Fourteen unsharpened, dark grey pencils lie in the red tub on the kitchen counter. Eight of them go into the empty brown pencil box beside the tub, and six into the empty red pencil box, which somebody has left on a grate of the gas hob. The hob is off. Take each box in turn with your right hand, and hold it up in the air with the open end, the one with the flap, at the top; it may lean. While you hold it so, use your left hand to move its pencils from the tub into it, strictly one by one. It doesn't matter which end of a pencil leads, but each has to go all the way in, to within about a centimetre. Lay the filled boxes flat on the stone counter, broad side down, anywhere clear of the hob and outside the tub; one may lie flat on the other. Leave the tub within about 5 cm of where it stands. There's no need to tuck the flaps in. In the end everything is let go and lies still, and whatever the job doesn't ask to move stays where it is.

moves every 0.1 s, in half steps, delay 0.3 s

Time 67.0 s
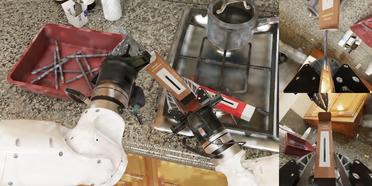C553 R510674388448474581578447533045e590628306 L484635390515505599419558509006e407594296

L508516500
L506512502
L508512502
L510510502
L510512500
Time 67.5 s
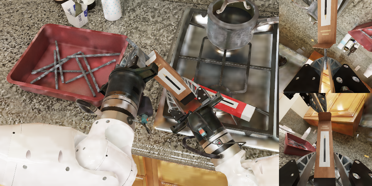C553 R510674388448474581578447533045e590628306 L488642388515507599420559508006e407605304

L508512500e499532514
L504508500e496524508
L498504502
L498498502
L498498502
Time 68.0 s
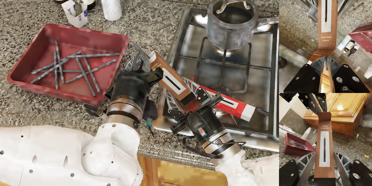C553 R510674388448474581578447533046e590628306 L491645388515507599420559508006e408609307

L498498502
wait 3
L498500502500500500514
L498500500500500500511
L500500500500500500509
hold
hold
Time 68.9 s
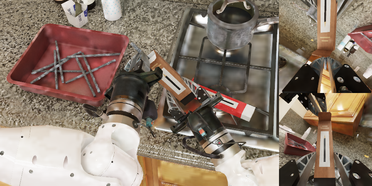C553 R510674388448474581578447533046e590628306 L490646388514507599420559508012e407610308

hold
L482492493496498496500
L459486488492496492500
L444492499487492487500e436546459
L436506511483490483500e438560461
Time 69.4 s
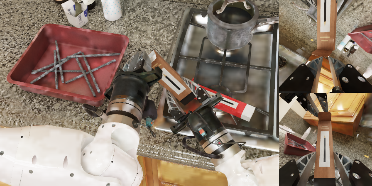C553 R510674388448474581578447533046e590628306 L489646388514507599420560507016e406611307

L448514511483492485500
L457514520487492485500
L453524530483490483500
L450526532483490485500e477536481
L452524534485490485500e481536485
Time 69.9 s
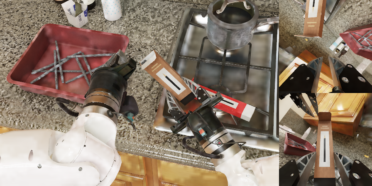C553 R510674388448474581578447533046e590628306 L476646389509518598428569494016e394620299

L450534538481488483500
L456528536485490485500
L456526538485490483500
L452536540481488481500
L454530538485488485500
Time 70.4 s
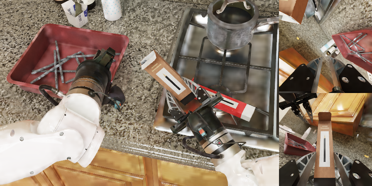C553 R510674388448474581578447533046e590628306 L465654397504533594439576476016e390626295

L456532538485488485500
L454538542481488483500
L458530540485490485500
L460530540485490485500e504520510
L458540542481488483500
